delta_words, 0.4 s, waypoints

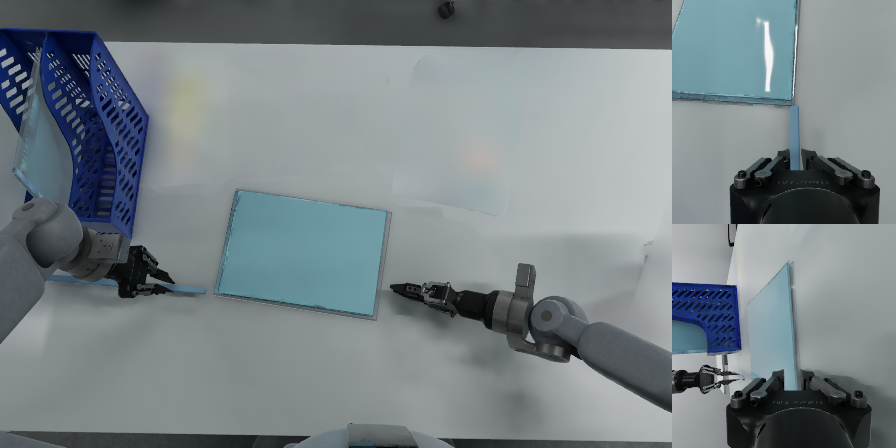R 115 1221 252, -88 39 29, 37 92 -13, 19. L -306 1210 253, 42 90 -6, -9 -3 -100, 15. Camera 1249, 0 96 30, 100 0 0

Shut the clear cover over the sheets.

R right 0 open 1 L left 1 down 10 away 3 tipaway 0 close 15
